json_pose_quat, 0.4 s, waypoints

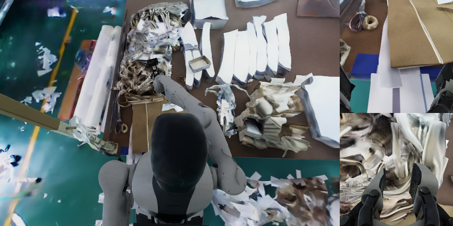R 666 130 161, 73 26 -63, 34 -94 0, 36. L 99 264 71, 99 0 -17, 0 -100 1, 121. Camera 22 9 1166, 33 2 -94, 3 -100 -1
{"right": {"position": [0.666, 0.130, 0.161], "rotation": [0.071, -0.889, -0.155, -0.425], "gripper": 0.036}, "left": {"position": [0.099, 0.264, 0.071], "rotation": [0.001, 0.765, 0.003, 0.645], "gripper": 0.121}}

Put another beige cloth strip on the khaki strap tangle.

{"right": {"position": [0.621, 0.113, 0.194], "rotation": [0.069, -0.903, -0.199, -0.375]}}
